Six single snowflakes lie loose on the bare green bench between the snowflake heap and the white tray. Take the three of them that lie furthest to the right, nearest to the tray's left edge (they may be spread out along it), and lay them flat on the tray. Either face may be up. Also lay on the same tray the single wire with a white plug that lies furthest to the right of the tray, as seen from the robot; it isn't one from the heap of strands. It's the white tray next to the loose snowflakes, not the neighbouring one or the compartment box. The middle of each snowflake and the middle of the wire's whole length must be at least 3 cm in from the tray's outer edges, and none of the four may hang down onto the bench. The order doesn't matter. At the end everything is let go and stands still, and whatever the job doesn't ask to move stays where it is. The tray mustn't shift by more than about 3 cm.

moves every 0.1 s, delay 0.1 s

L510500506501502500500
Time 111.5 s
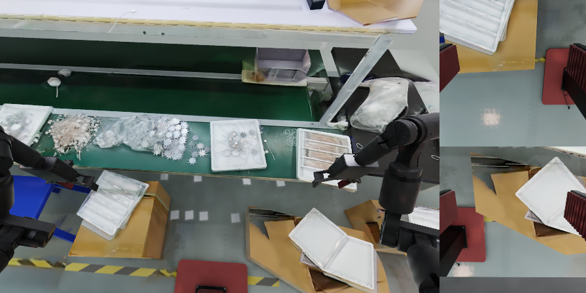C560 R602685315501600500600499496087e625652267 L376683313501600500600499492086e346654276

L518500512502503499500
L534500522504506498500e500489513
L545500529505508498500e504486518
L551499533506510498500
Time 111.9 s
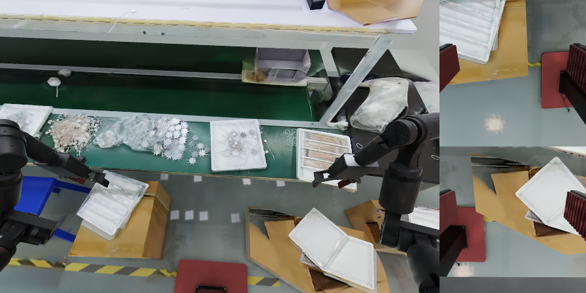C560 R602685315501600500600499496087e625652267 L389683320503600504599498484086e350652280

L554499534506510498500
L556500534506510497500
L557500535507510497500
L557500535506509497500
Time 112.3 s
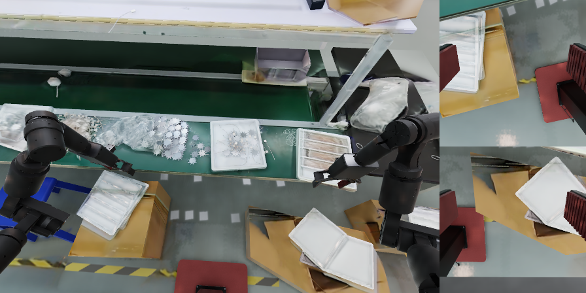C560 R602685315501600500600499496087e625652267 L412683334508599512595496468086e360648288

L557499535506510497500
L556499535506510497500
L556499535506509498500
L556499535506509498500
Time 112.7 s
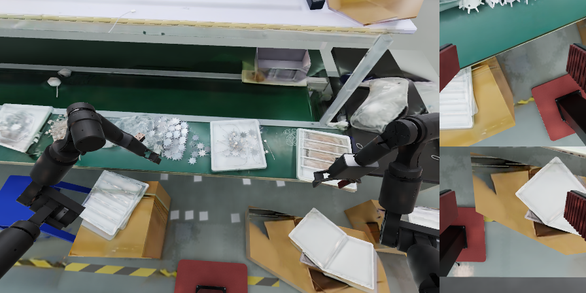C560 R602685315501600500600499496087e625652267 L436684349514597519588496453086e372643295

L557499535506510497500
L556500535506510497500
L556499535506509497500
L553499533506509497500
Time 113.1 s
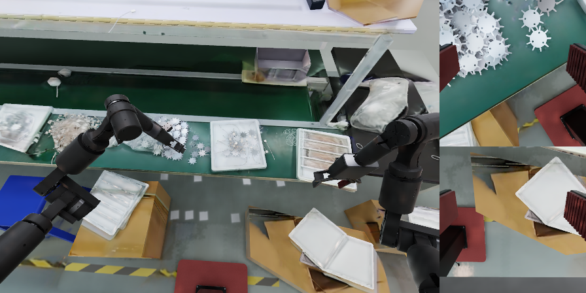C560 R602685315501600500600499496087e625652267 L463684364522594525578498438086e387637299

L551499531506509497500
L538499524504506498500
L526499518502503499500
L513499509
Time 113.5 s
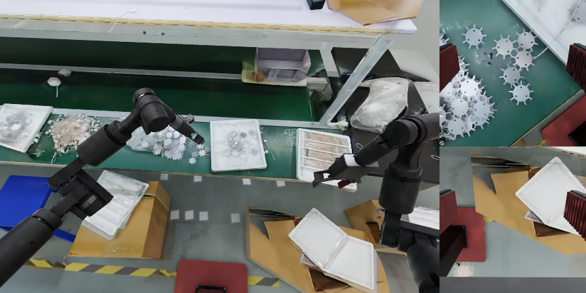C560 R602685315501600500600499496087e625652267 L477684373526593527573500431086e395632301

L503499503
L499499502
L499499502
L499500502
hold
L499503502501496499464
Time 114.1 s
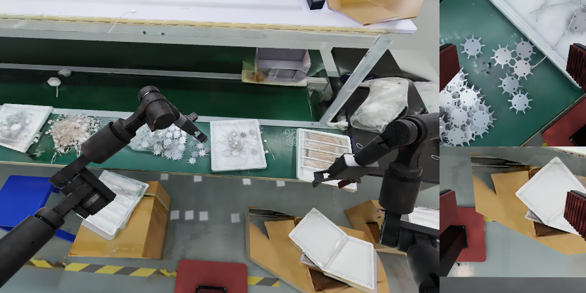C560 R602685315501600500600499496087e625652267 L479683373526592528572500431086e398632301

L499505503502491499464
L498510504502484500473
L499514505502478500493
L500516504503476500506
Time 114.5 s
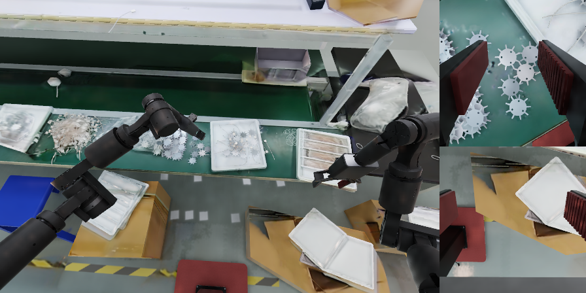C560 R602685315501600500600499496087e625652267 L478687376520591536587500451047e400634299

L499517505504474500500
L499518505504473500500
L499518504503473500500
L499518504503474500500
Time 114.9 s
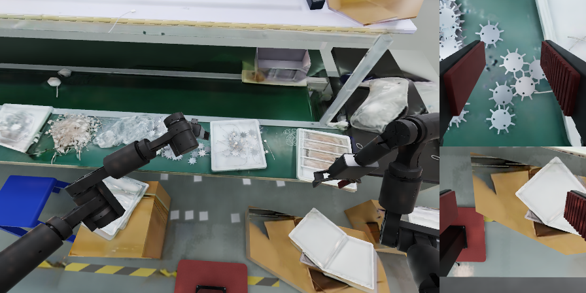C560 R602685315501600500600499496087e625652267 L476695378501589546600501497049e411636294

L500516505504474500500
L500518504503477501500
L500519503502480501500e533481492
L502520502501490500500e518489495
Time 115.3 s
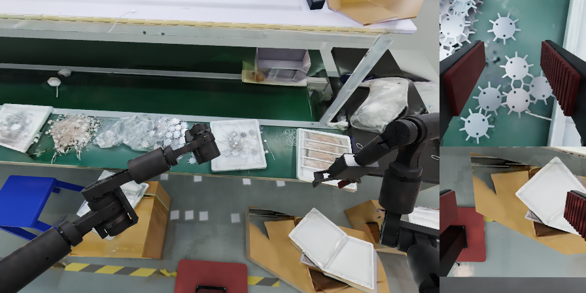C560 R602685315501600500600499496087e625652267 L476703380486587548596500529049e422633291

L501520502
L500515500
L498509500
L500505500
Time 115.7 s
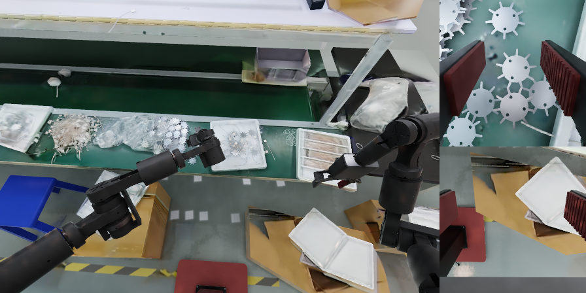C560 R602685315501600500600499496087e625652267 L476708380485587547596500530049e425632289

L500504500
hold
Le498496503
Le498496503
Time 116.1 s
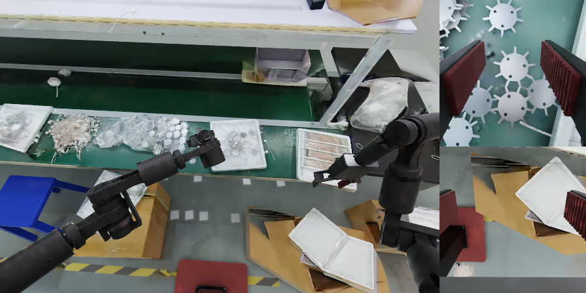C560 R602685315501600500600499496087e625652267 L477710379485587547596500529049e425632289

hold
hold
hold
hold
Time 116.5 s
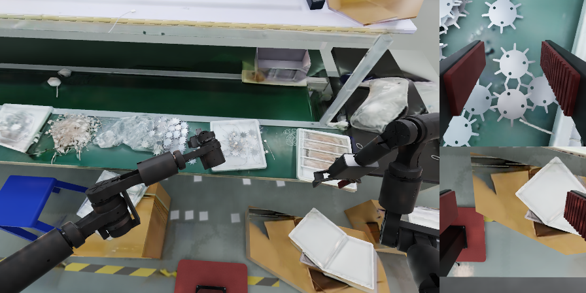C560 R602685315501600500600499496087e625652267 L476710380485587547596500529049e425631289

hold
L500506501500500500495
L500513502500500500495
L500511501
L501507500
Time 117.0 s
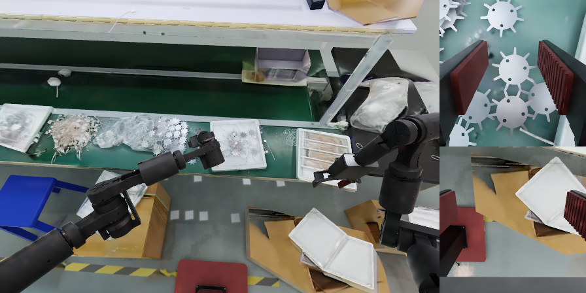C560 R602685315501600500600499496087e625652267 L476712381485587548595500530044e425631289

L501505499
L500503499
L500501500500500500489
L500501500500500500489
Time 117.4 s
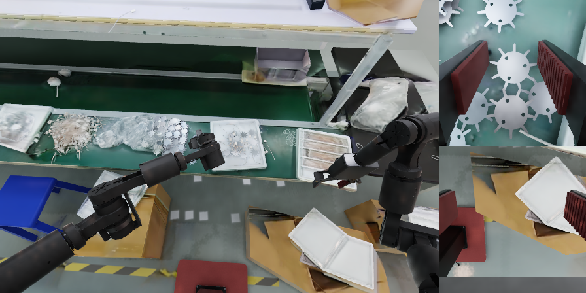C560 R602685315501600500600499496087e625652267 L476714381485587548596500530040e426631289

L500501500500500500492
Le498496503
Le498496503
hold
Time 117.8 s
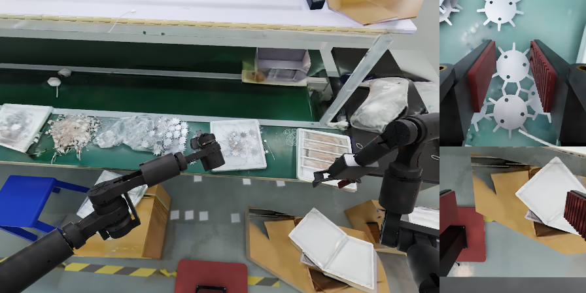C560 R602685315501600500600499496087e625652267 L476714381485587548595500530030e426631289

L500500499500500500470
L500500499500500500470
L500501500500500500478
L500501500500500500478
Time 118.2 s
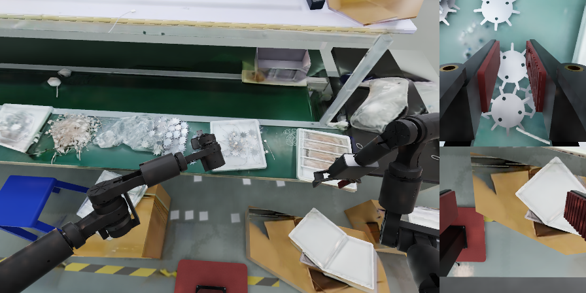C560 R602685315501600500600499496087e625652267 L477714381485586548596500529023e425631289

L500500500500500500478
L499491499
L499483499
L500479500
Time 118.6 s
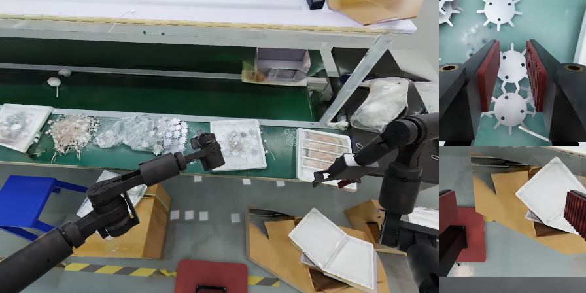C560 R602685315501600500600499496087e625652267 L476711380485587548596501529023e425630290

L501478501
L500487501
L500496500
hold
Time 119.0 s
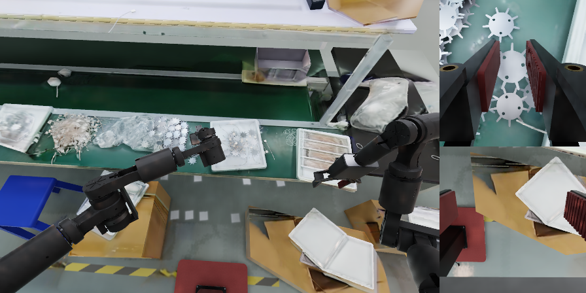C560 R602685315501600500600499496087e625652267 L477705381485586548596500529023e424628292

hold
hold
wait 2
L508499503502503500490
L515499505504507500490
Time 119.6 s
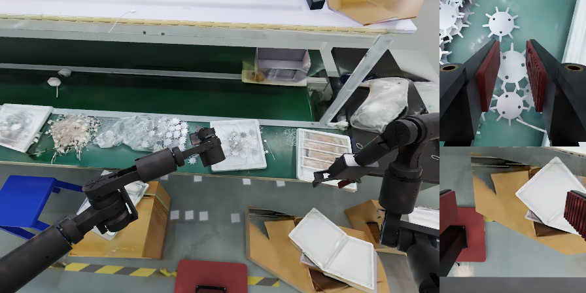C560 R602685315501600500600499496087e625652267 L478705381487586550596499527023e423629291

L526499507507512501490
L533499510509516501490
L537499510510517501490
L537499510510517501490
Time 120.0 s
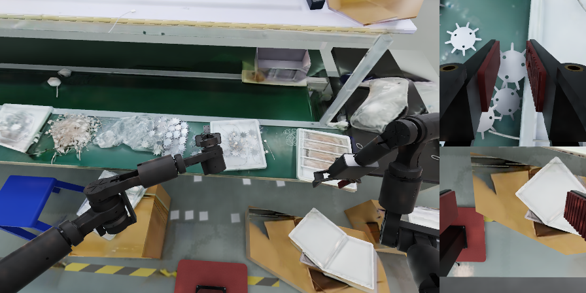C560 R602685315501600500600499496087e625652267 L490704386497579561600499507023e423631290

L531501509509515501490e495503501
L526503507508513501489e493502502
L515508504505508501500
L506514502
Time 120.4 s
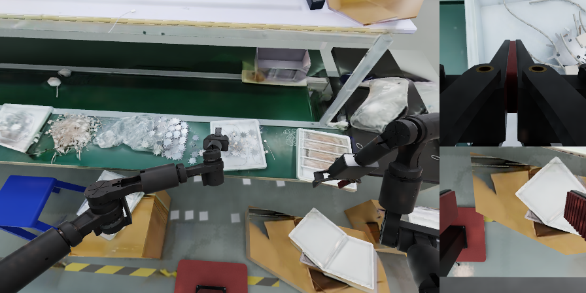C560 R602685315501600500600499496087e625652267 L502705388508572569599500488000e422633289

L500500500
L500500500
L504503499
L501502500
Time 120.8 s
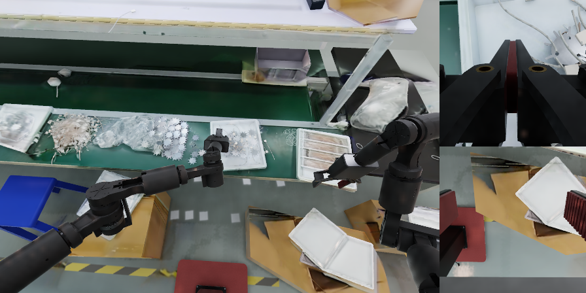C560 R602685315501600500600499496087e625652267 L501707389508572569599501489000e423633289

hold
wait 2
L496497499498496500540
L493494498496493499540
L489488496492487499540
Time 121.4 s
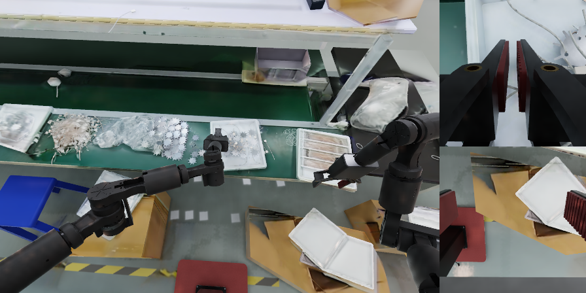C560 R602685315501600500600499496087e625652267 L499706388502575566600500496033e429628287

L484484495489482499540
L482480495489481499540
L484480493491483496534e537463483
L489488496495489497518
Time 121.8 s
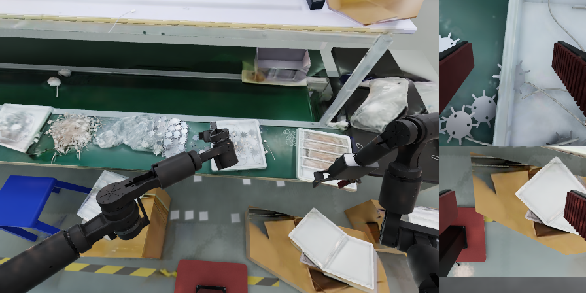C560 R602685315501600500600499496087e625652267 L493700385491584554598498519079e439620283

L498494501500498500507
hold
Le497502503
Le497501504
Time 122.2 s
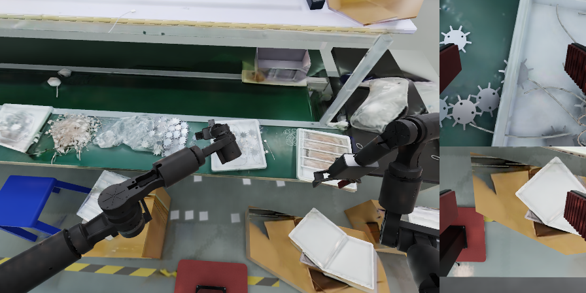C560 R602685315501600500600499496087e625652267 L491699386490584553597498522084e441616282

Le497501504
L501500500500505500466
L501501500500509500466
L498503501501517501474
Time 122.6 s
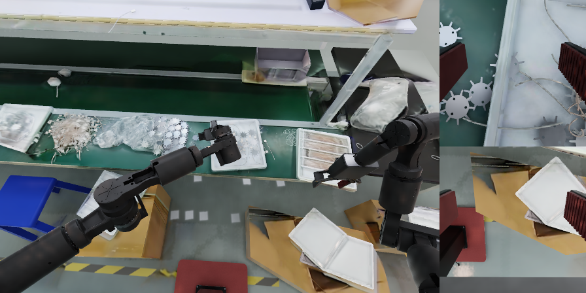C560 R602685315501600500600499496087e625652267 L494699385494584554599497515057e433618288

L496504503501522501494
L499504500500526500506
L497504502501527500500
L499504500501528500500
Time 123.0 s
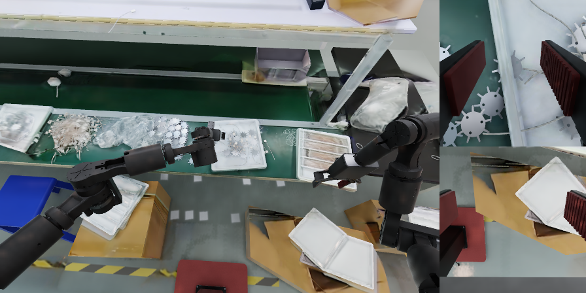C560 R602685315501600500600499496087e625652267 L494700385514583553597499476049e410624300

L497505501501527500500
L498504501501526500500
L498505501500526500500
L499504501500526500500
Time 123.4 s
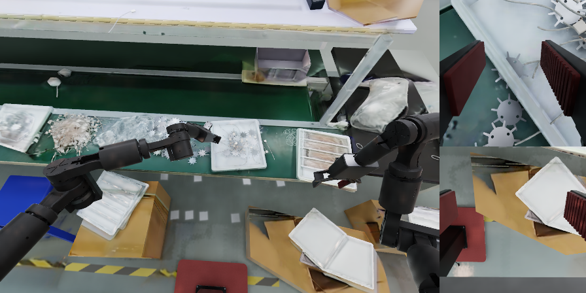C560 R602685315501600500600499496087e625652267 L495702384534583544577502436049e395626303

L500503500500526499500
L500503499500524499500
L500503501500521499500
L501502500499516500500
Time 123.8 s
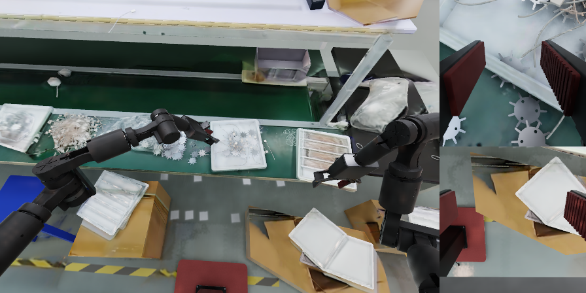C560 R602685315501600500600499496087e625652267 L494704384548583529546504411049e391625304

L499501502499509500500
L502503500499504499500
L501505500
L500504500
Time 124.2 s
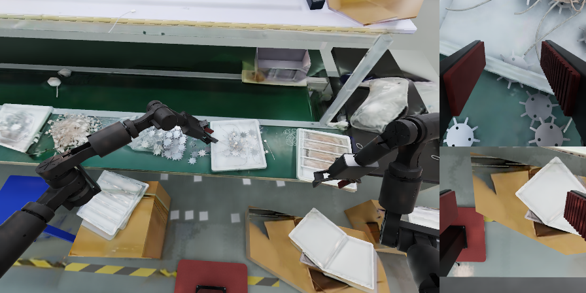C560 R602685315501600500600499496087e625652267 L495705385551583524538503408049e393624304

L500502500
L500502500
hold
hold
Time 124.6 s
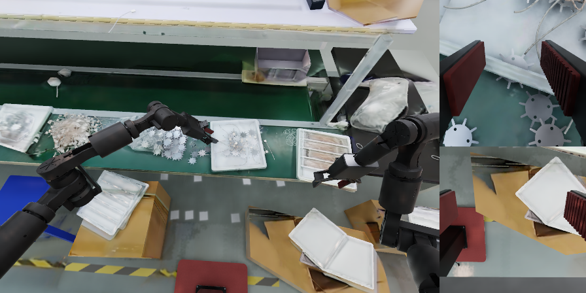C560 R602685315501600500600499496087e625652267 L495705385551583524538503408049e393625304

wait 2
L500504500500500500493
L500508499500500500493
L500510499500500500495
L500511500
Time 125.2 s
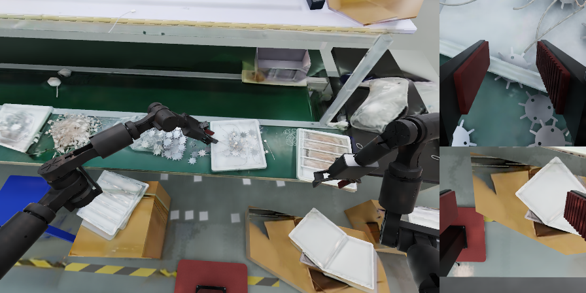C560 R602685315501600500600499496087e625652267 L495708385551582524538503408041e394626304

L500509500
L500507499
L500505499
L500504499
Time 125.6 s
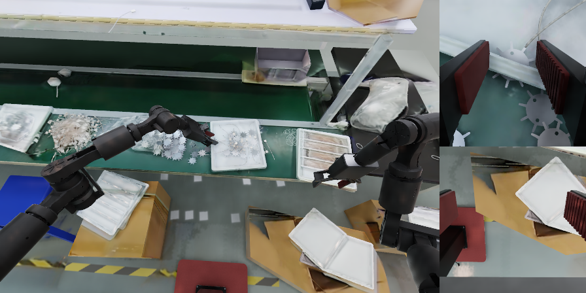C560 R602685315501600500600499496087e625652267 L495711384551583524538503408041e395627303

L500502500500500500491
L500501500500500500491
L500500500500500500493
hold
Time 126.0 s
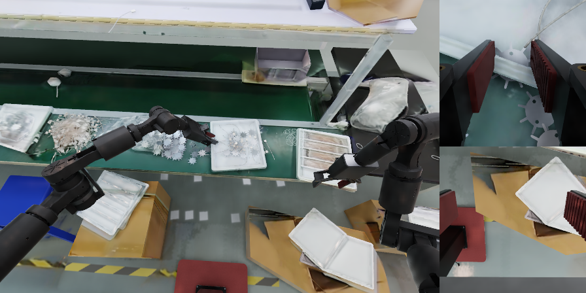C560 R602685315501600500600499496087e625652267 L495711385552582524538503408031e395627303

hold
hold
L500500500500500500469
L500500500500500500469
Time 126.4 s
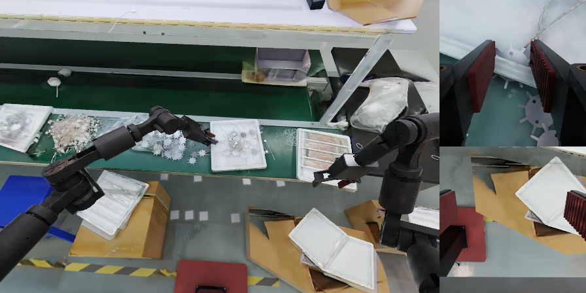C560 R602685315501600500600499496087e625652267 L496710385552582524538503408022e395627303

L500500499500500500479
L500500500500500500479
L499501500500500501479
L500491500
L500482500
L499479501
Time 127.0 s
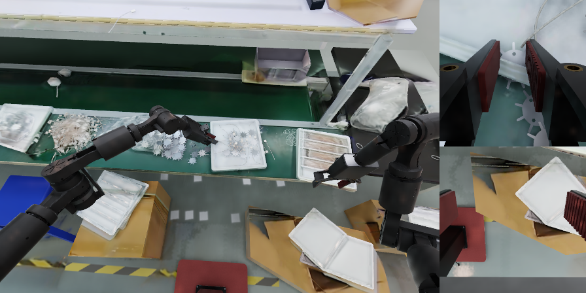C560 R602685315501600500600499496087e625652267 L496709383551583523538502408023e394626303

L500477502
L500486502
L500495502
hold
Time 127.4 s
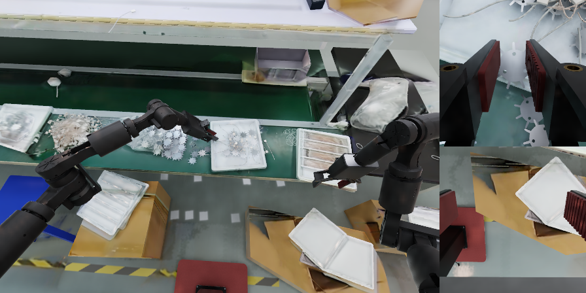C560 R602685315501600500600499496087e625652267 L496703384551583523538503407023e393624304

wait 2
L509500502501497496490
L519499503503494493490
L520505502503494494490
L517510501503495494490
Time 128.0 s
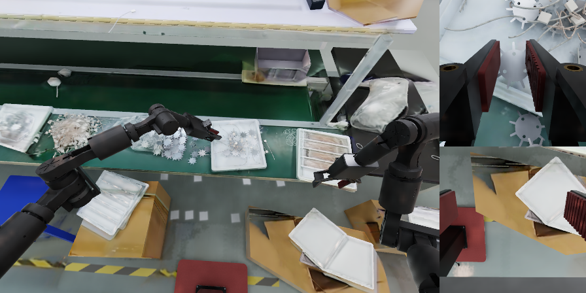C560 R602685315501600500600499496087e625652267 L502703386556577531546502411023e392627303

L508516502502497497490
L503520499
L500512499499500500518
L500503499499500500518
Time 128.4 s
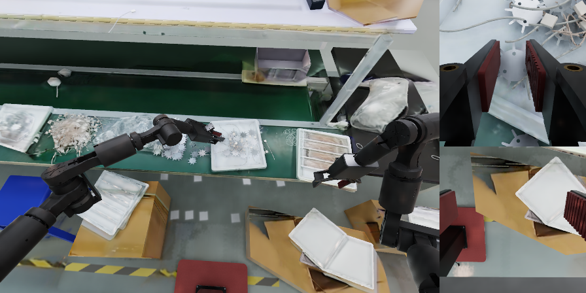C560 R602685315501600500600499496087e625652267 L503709386556576532547502412023e393630302

L500500499500500500516
L501499499500500500505
L500500500
hold
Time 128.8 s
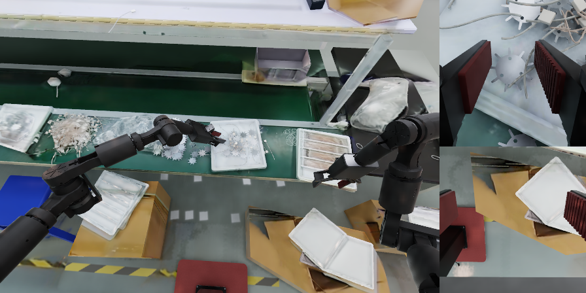C560 R602685315501600500600499496087e625652267 L504709386556576532547502412038e393630302

hold
hold
L497492498
L495484496
L485482489498496503512
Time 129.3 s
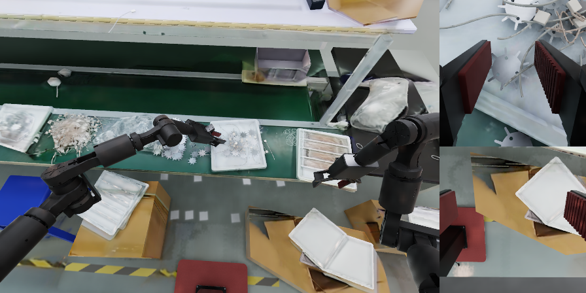C560 R602685315501600500600499496087e625652267 L504706384557576531547501412038e391629302

L474484485495491507512
L465491478492487511509
L458496474490483513500
L465502476492485512500
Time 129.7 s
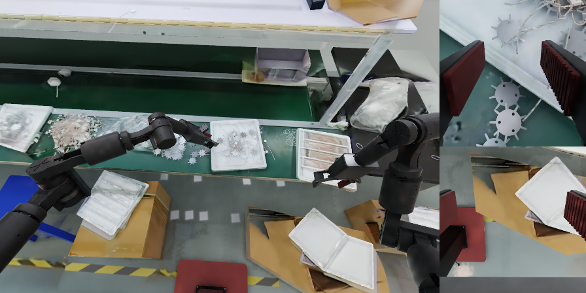C560 R602685315501600500600499496087e625652267 L489702375539587531565498424049e385625304

L471508481493488510500
L485514489496494505500
L495518496
L499514498
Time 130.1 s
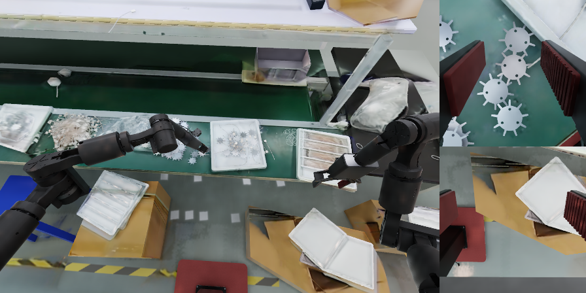C560 R602685315501600500600499496087e625652267 L481706370528592529573500432049e385624305

L499509500
L500505500
L500503500
L500502500
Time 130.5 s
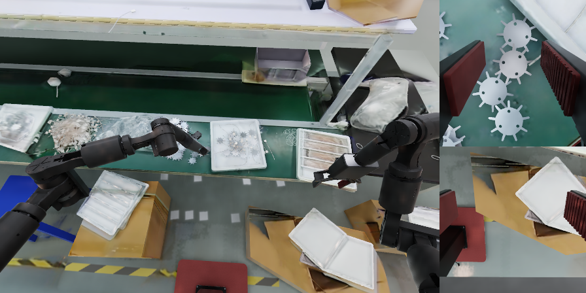C560 R602685315501600500600499496087e625652267 L481709370527592529573500432049e385626304

hold
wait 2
L500505500500500500495
L500508500500500500495
L500510500
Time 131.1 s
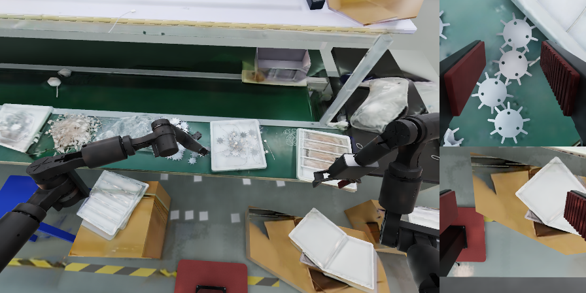C560 R602685315501600500600499496087e625652267 L481711370527592529574500432044e386626304

L500510500
L500508499
L500507499
L500505500
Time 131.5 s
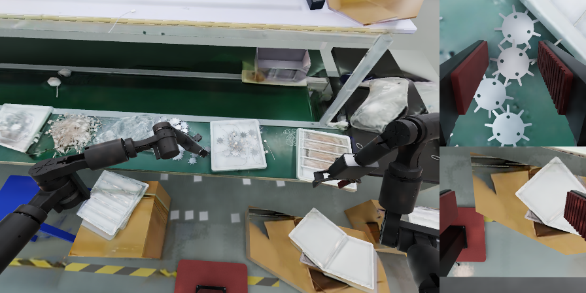C560 R602685315501600500600499496087e625652267 L481714370527592529573500432044e386628303

L500503500
L500501500500500500488
L500501500500500500488
L500501500500500500492
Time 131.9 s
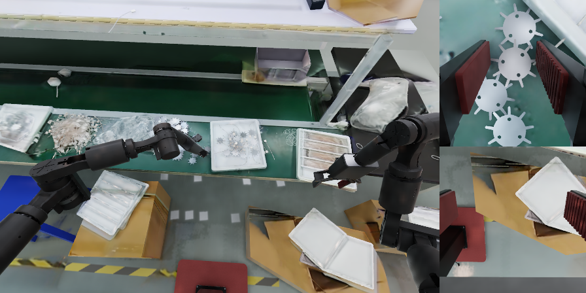C560 R602685315501600500600499496087e625652267 L481714371527591530573500432031e386628303

hold
hold
hold
L500501499500500500470
